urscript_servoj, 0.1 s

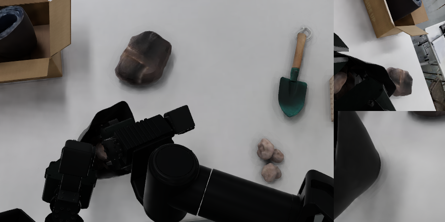R joints -52 -2 76 -75 -160 -39 -54, 455 146 84, 16 38 -91, -90 -33 -29, 51. L joints 2 31 -15 -134 43 67 39, 435 198 153, 76 1 -65, -19 -95 -23, 9. Camera 217 37 1031, 31 -1 -95, -4 -100 0
servoj([-0.8991, -0.0435, 1.3267, -1.3111, -2.7876, -0.6877, -0.9350]) # right
rq_move(133) # right
servoj([0.0353, 0.5332, -0.2601, -2.3371, 0.7576, 1.1675, 0.6735]) # left
rq_move(234) # left

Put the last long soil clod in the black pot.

servoj([-0.9018, -0.0427, 1.3256, -1.3129, -2.7873, -0.6867, -0.9355]) # right
rq_move(119) # right
rq_move(255) # left
